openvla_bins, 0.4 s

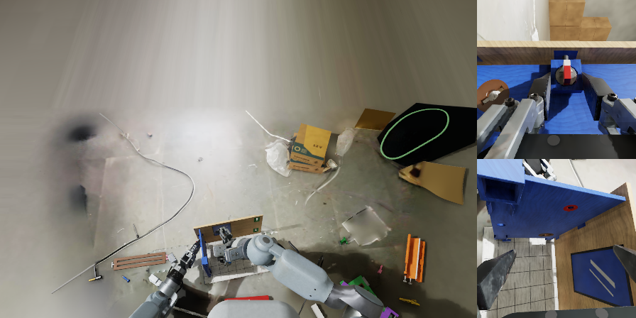R -92 351 1346, -57 15 81, -16 -98 8, 101. L -166 359 1427, 54 -74 40, -4 -50 -87, 32. Camera 1564, -2 -50 -87

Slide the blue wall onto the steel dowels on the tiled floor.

128 128 128 128 128 128 255 127 123 131 128 128 128 0
